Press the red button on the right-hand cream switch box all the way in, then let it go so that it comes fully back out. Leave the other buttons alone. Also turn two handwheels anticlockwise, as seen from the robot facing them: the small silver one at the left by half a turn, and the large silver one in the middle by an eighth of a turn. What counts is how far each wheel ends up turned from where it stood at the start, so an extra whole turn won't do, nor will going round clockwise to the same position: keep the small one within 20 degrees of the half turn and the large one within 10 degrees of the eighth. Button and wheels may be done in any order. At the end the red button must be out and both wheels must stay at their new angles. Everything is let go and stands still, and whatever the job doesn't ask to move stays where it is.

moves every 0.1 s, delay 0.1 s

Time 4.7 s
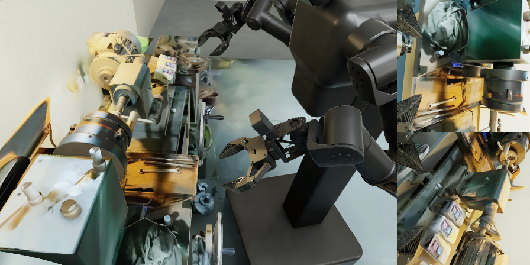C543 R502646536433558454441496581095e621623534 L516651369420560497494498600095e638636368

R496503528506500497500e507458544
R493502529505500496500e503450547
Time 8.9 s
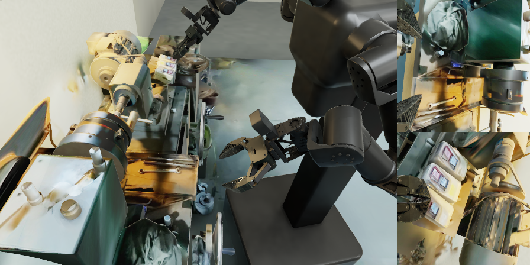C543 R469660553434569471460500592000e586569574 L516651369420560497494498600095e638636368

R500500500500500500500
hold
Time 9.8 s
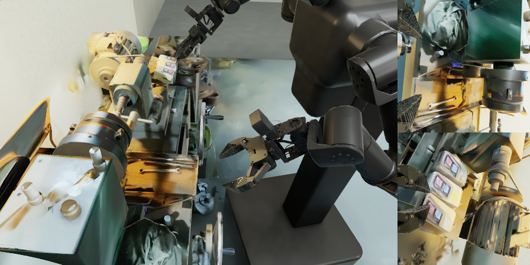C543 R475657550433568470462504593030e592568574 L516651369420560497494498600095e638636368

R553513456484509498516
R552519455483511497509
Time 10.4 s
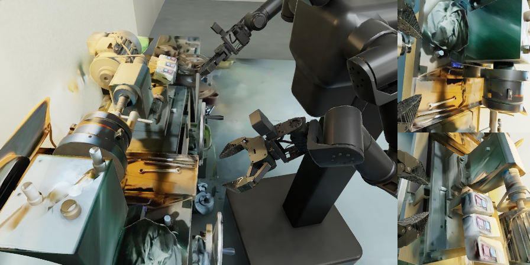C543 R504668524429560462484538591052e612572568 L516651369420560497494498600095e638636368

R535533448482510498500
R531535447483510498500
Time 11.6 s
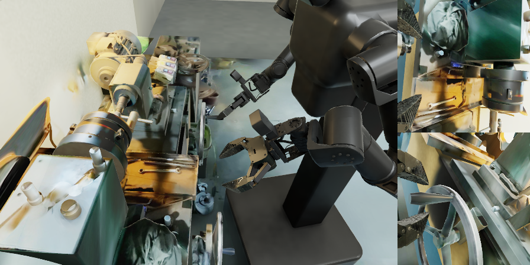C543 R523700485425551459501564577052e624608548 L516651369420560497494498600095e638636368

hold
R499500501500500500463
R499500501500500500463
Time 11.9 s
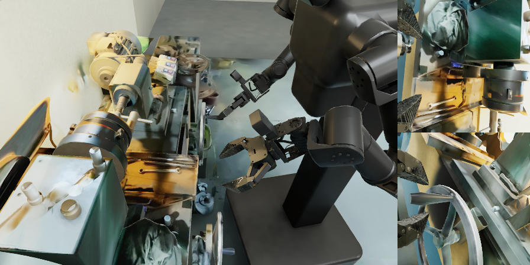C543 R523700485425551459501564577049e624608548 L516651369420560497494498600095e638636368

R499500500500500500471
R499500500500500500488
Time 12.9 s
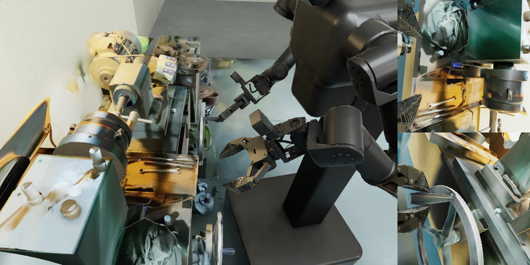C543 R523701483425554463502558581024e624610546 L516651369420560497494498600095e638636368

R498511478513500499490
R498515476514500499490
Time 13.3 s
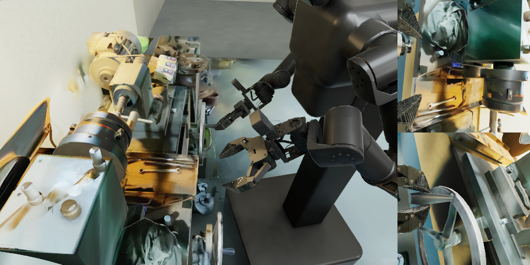C543 R522706475425561474502540591024e624617539 L516651369420560497494498600095e638636368

R498522477516501499490
R498523480515501498490
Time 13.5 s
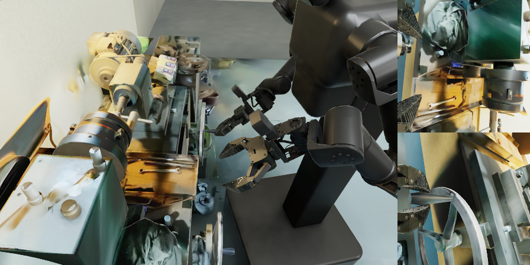C543 R522710471425564482502529596024e623622534 L516651369420560497494498600095e638636368

R499523482514500498490
R499517487510500499490e484516486
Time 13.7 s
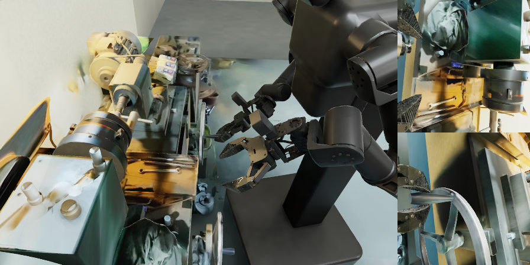C543 R522714467425566490502517598024e621626528 L516651369420560497494498600095e638636368

R499513490507500499490e484512494
R499506494504499500490
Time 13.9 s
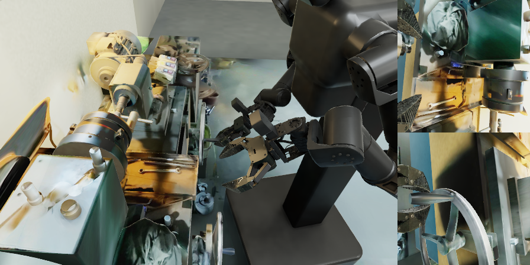C543 R522718466426567495503511599023e619629525 L516651369420560497494498600095e638636368

R499502496
R499500498
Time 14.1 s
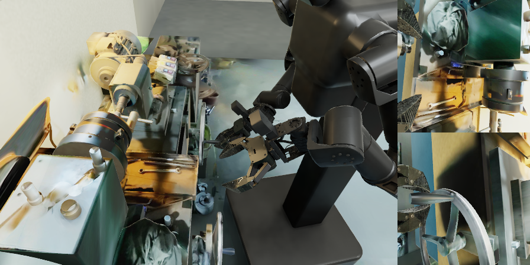C543 R522719465426567497503508600023e617630525 L516651369420560497494498600095e638636368

hold
R499499498
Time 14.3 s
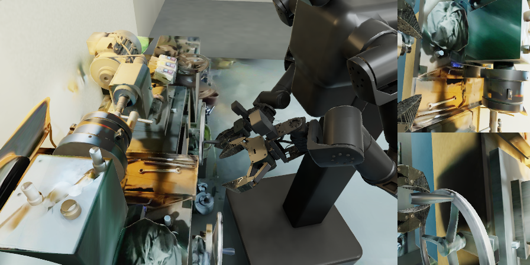C543 R522719465426567497503508600023e617630525 L516651369420560497494498600095e638636368

R499499498
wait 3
R500499499499500500530 L508511497502500500460
R500499499499500500530 L515521495503500500460
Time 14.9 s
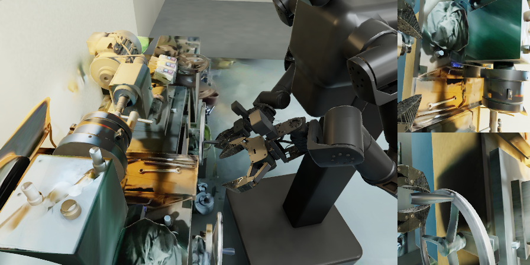C543 R522719465426567497503508600023e617630524 L516651369420560497494498600095e638636368

R500499500500500500525 L529544490506501498462e562454485
R501500501500500500511e493501507 L534555488509502499476e560449492
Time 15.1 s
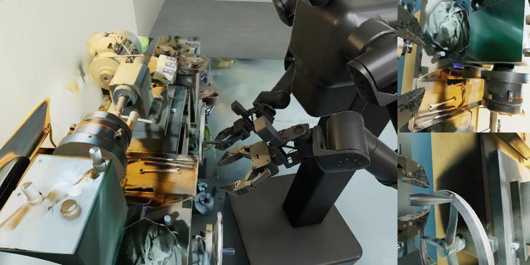C543 R522719464425567496502509600046e617630525 L518655368418557499495494600069e649629366

R504489502e495496514 L540569481511501497492
R506479504 L537569481513501498500
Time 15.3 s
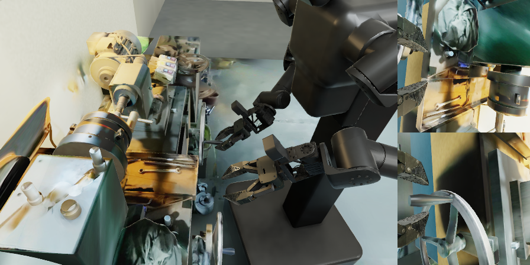C543 R522718464425566496503509600052e616630526 L523665365417556504497487599054e659620365

R511465508 L531568477514500498500
R516457513 L526567477515500499500
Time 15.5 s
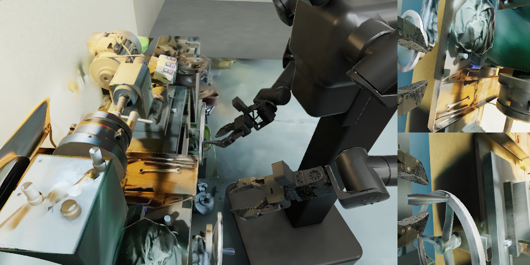C543 R523712465425566496502509600052e616628530 L529677362417555511498478597053e663616367

R515461516 L519566477514500500500
R514469517 L514566478514500501500
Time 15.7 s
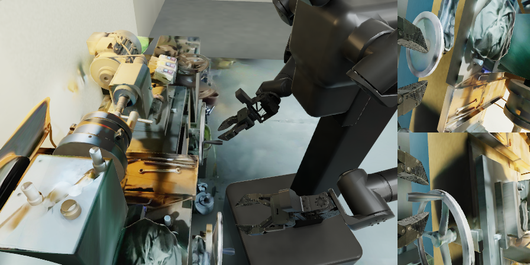C543 R525703467425566496502509600052e618624535 L534690358417553518499467595053e662618367

R510485511 L507566481513500501500
R505496505 L503567483512500501500
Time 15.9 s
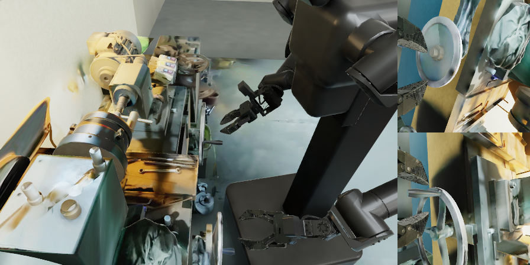C543 R527699470425566496502509600052e619621539 L537700355416550522501460592053e659621367

R503501502 L494565490509500501500
R502501501 L488565495507500500500
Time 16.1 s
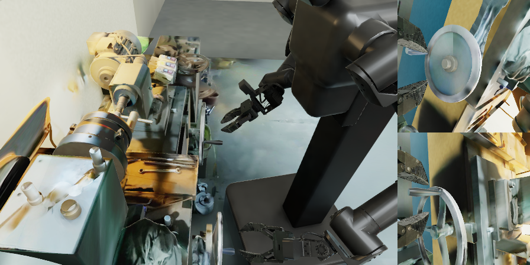C543 R527697471425566495502509600052e620620540 L538717352416547528502451587053e649629366

R502501501 L482551504504500500500
R502501501 L480540507
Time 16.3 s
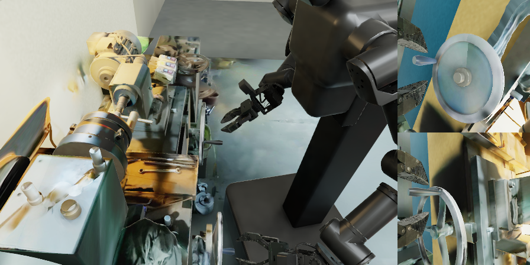C543 R527697471425566496502509600052e620620540 L537729351416546530502448585053e638635366

L483525509
L486518509
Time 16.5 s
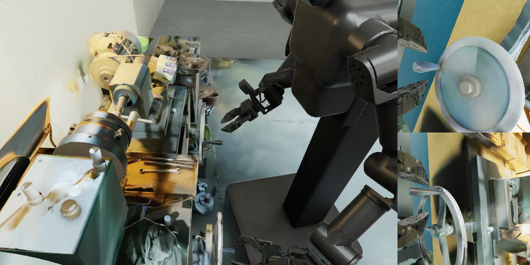C543 R527697471425566496502509600052e620620540 L533736353416546530502448585053e630638367

L491508505
L496503503
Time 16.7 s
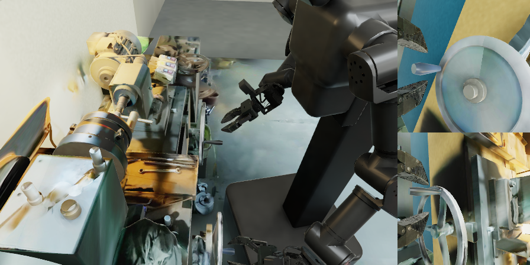C543 R528697471425566496502509600052e620620540 L531739354416546530502447585053e625640368

hold
hold
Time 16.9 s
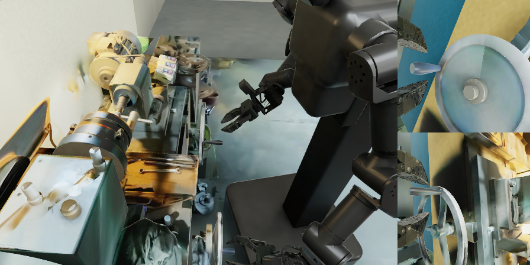C543 R528697471425566496502509600052e620619540 L531740354416545530502447585053e624640368

hold
hold
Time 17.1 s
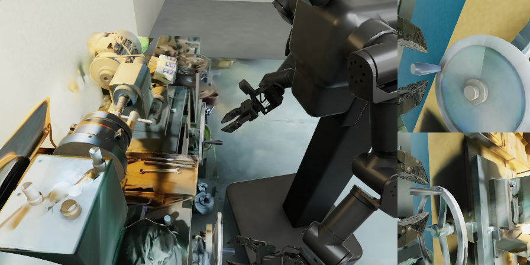C543 R528697471425566496502509600052e620619540 L531740354416545530502447585053e624640368

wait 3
L500500500500500500463
L500500500500500500463
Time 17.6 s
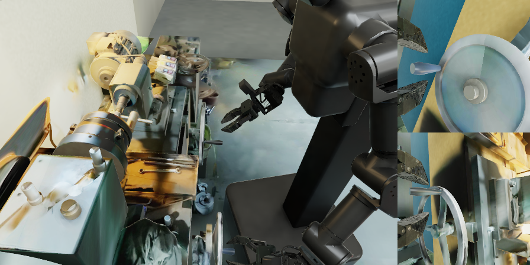C543 R528697471425566496502509600052e620619540 L531740354416545530502447585050e624640368

L500500500500500500470
L500500500500500500487
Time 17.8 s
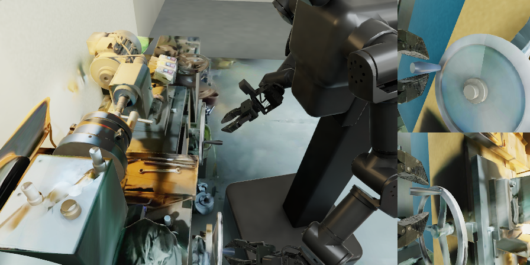C543 R528697471425566496502509600052e620619540 L531739355416545530502447585026e624640368

L500500499500500500493
L500500499500500500493
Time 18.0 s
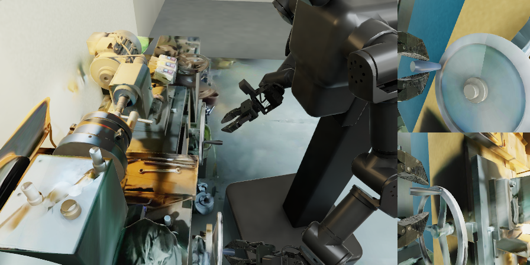C543 R528697471425566496502509600052e620619540 L531739355416545530502447585024e624640368

L500500499500500500493
L500499503502499501490
L500498507505499501490
L500497511508498501490
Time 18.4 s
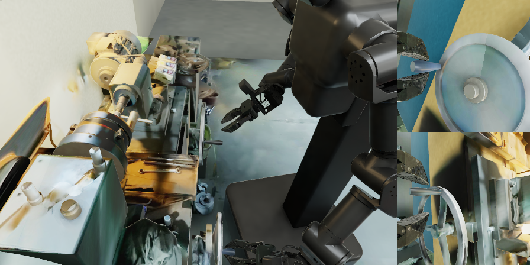C543 R528697471425566496502509600052e620619540 L531739355416544530502446584024e624640368

L500496514510499502490
L501493518513498503490
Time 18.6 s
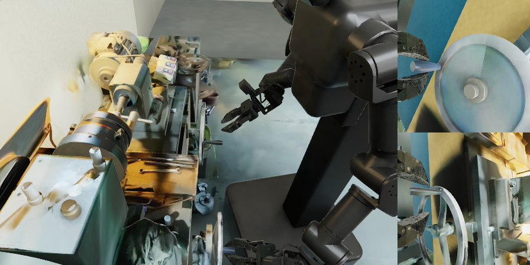C543 R528697471425566496502509600052e620619540 L531739357415542531501441581024e623641369

L501490520515498503490
L500487522517497504490
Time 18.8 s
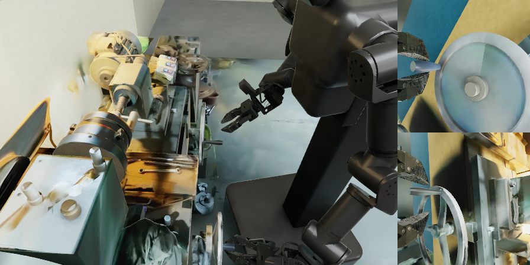C543 R528697471425566496502509600052e620619540 L531738360413537533500434575024e622641370

L500484521518497504490
L500479521520496504490e507499501
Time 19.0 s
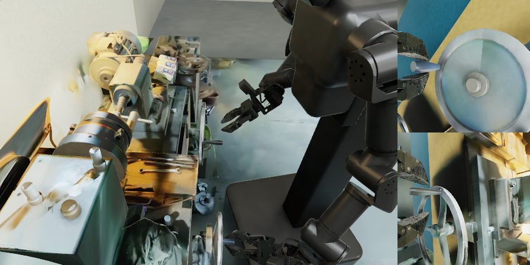C543 R528697471425566496502509600052e620619540 L531736364412531535500425566024e622642371

L500475521521495504490e511498501
L500470520522496505490
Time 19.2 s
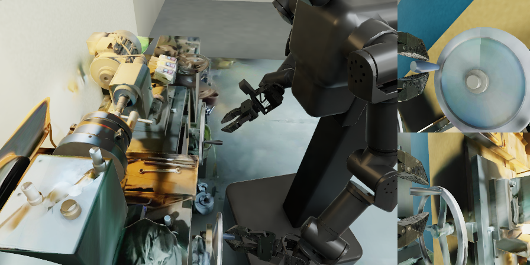C543 R528697471425566496502509600052e620619540 L531732368409524535498416554024e623641372

L500466516523495505490
L499462510525493503490
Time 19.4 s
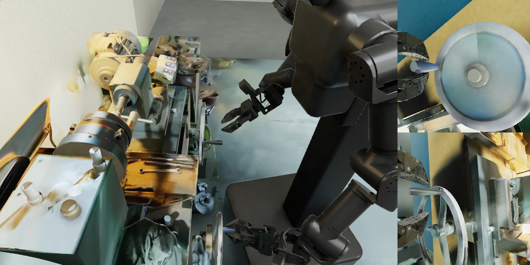C543 R528697471425566496502509600052e620619540 L531729371408518535499410544024e625641373

L499459505526491503490
L499457496527491502490
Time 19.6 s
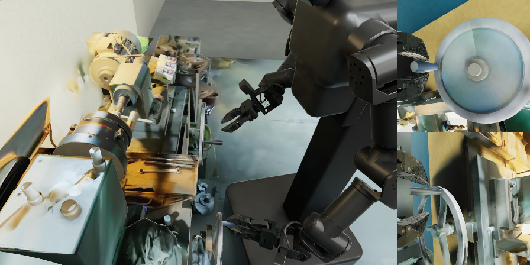C543 R528697471425566496502509600052e620619540 L531720374406509532498402522024e629640375

L499457490528490501490e522492496
L498459482527490500490e520491492
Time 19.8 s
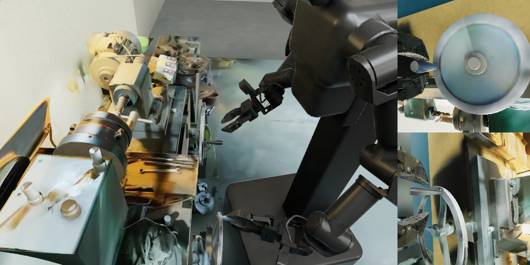C543 R528697471425566496502509600052e620619540 L530713374404503527498400501023e633639376

L498461477526491500490
L498465469526491499490
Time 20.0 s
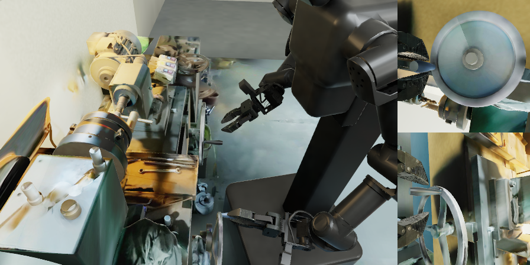C543 R528697471425566496502509600052e620619540 L530706372402499521497402480024e637638375

L498469463527490497490
L497476458526490496490
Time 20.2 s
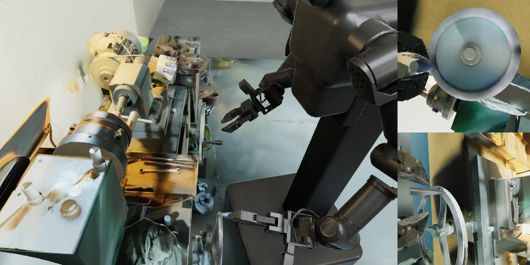C543 R528697471425566496502509600052e620619540 L530701369401498517496406465024e639637375

L497481456525490496490
L498489457522490496490e503496488
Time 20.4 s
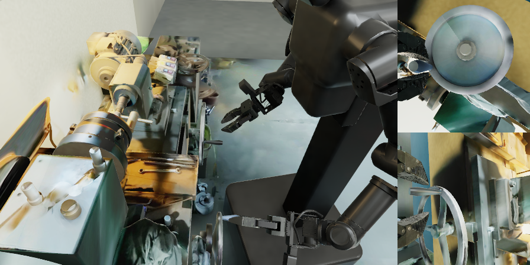C543 R528697471425566496502509600052e620619540 L530696361400499509495418443024e640636375

L498494461520492495490e503495485
L499499470515495496490
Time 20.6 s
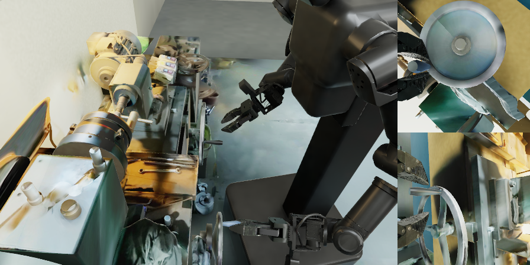C543 R528697471425566496502509600052e620619540 L530694354400501504497429430024e640636373

L499500477510496497490
L500500485505497499490
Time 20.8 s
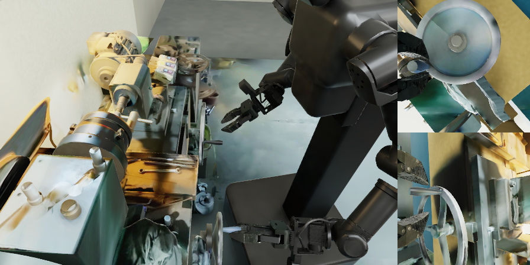C543 R528697471425566496502509600052e620619540 L529695350400504502496436423024e641635371

L500499489
L500499492
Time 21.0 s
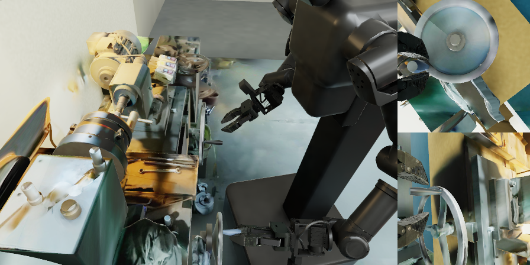C543 R528697471425566496502509600052e620619540 L529695349400504501496439421024e640635371

L500499493
L500499493
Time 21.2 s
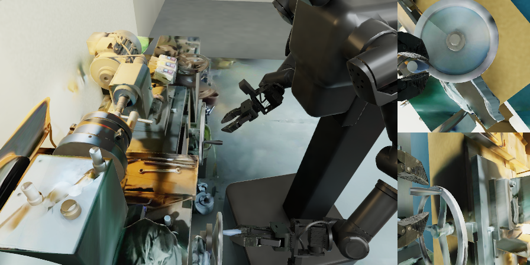C543 R528697471425566496502509600052e620619540 L529695348400504501497439421024e640635371

L500499493
L500499494
L500499494
L500498494500498500530
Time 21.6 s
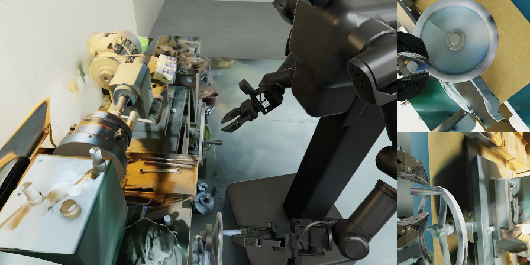C543 R528697471425566496502509600052e620619540 L529695348400504501497439421024e640635371

L500498494500498500530
L501498498500500500524
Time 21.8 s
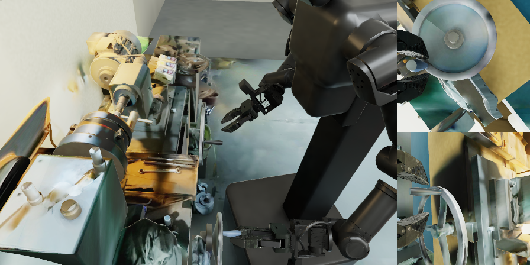C543 R528697471425566496502509600052e620619540 L529694346400504499498439421035e640635371

L501501502500501500510
L501501502
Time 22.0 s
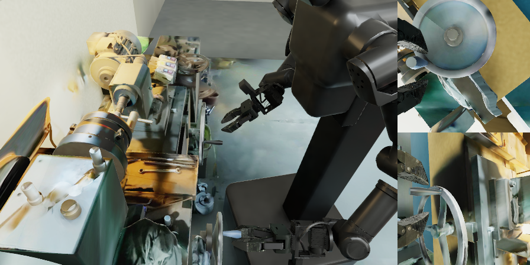C543 R528697471425566496502509600052e620619540 L529694346400504499498438421051e640635371

hold
hold
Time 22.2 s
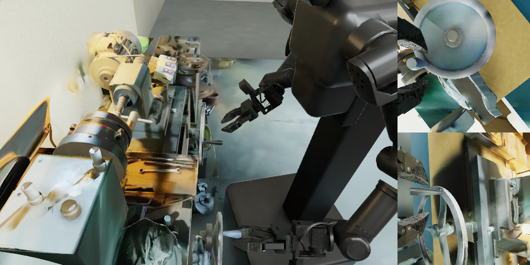C543 R528697471425566496502509600052e620619540 L530695346400504499498438421052e640635371

hold
L509499500
L520499499
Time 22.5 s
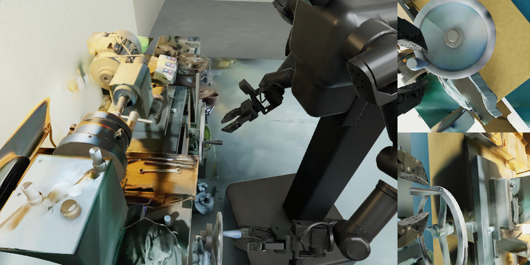C543 R528697471425566496502509600052e620619540 L530694346400504499498439421052e641635371

L534497497
L542494496
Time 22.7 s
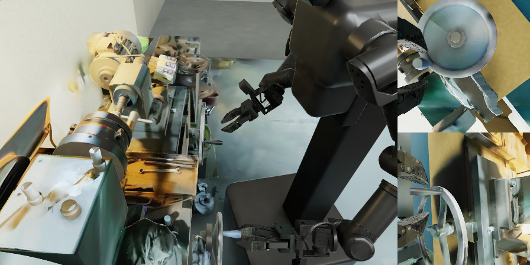C543 R528697471425566496502509600052e620619540 L534693347400503500498439421052e643634371

L539491497
L532489497e526481495
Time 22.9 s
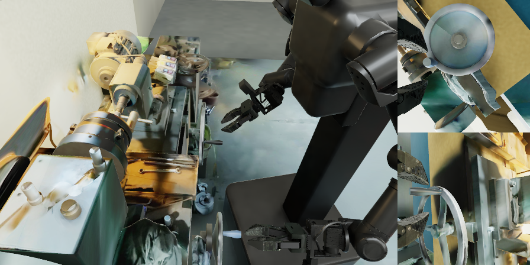C543 R528697471425566496502509600052e620619540 L540692346400503500498439421052e646632371

L518492498e516487494
L508499501
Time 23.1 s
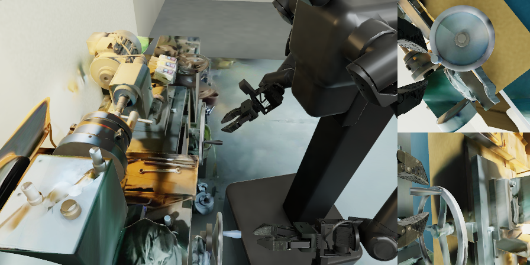C543 R528697471425566496502509600052e620619540 L547689346400503499499438421052e652629370

L501500501
L501500500
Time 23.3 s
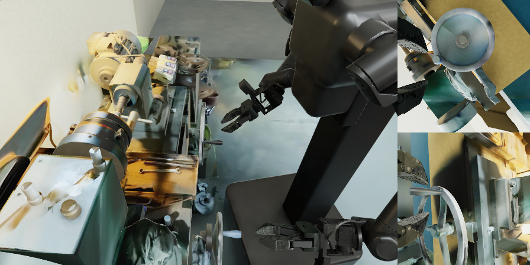C543 R528697471425566496502509600052e620619540 L548689346400504499498439421052e653628370

hold
hold
